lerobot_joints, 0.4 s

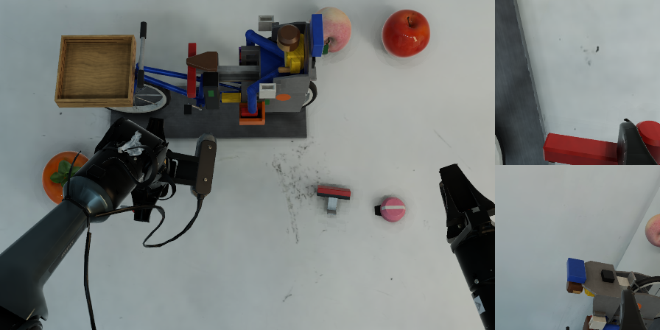R joints 0 61 -21 -27 -31 95, 331 -248 244, 96 24 -14, -7 -29 -95, 31. L joints -25 113 -83 8 54 64, 390 137 65, 19 4 -98, -98 10 -19, 17. Camera 96 -8 934, 34 1 -94, 2 -100 0
{"right_j1.pos": -0.5, "right_j2.pos": 61.2, "right_j3.pos": -21.3, "right_j4.pos": -27.5, "right_j5.pos": -31.4, "right_j6.pos": 94.8, "right_grip.pos": 32, "left_j1.pos": -24.9, "left_j2.pos": 113.2, "left_j3.pos": -82.8, "left_j4.pos": 8.2, "left_j5.pos": 54.0, "left_j6.pos": 64.0, "left_grip.pos": 17}

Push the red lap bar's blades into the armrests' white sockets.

{"right_j1.pos": -0.5, "right_j2.pos": 61.2, "right_j3.pos": -21.3, "right_j4.pos": -27.5, "right_j5.pos": -31.4, "right_j6.pos": 94.8, "right_grip.pos": 31, "left_j1.pos": -24.8, "left_j2.pos": 106.5, "left_j3.pos": -91.1, "left_j4.pos": -8.8, "left_j5.pos": 63.2, "left_j6.pos": 68.7, "left_grip.pos": 4}
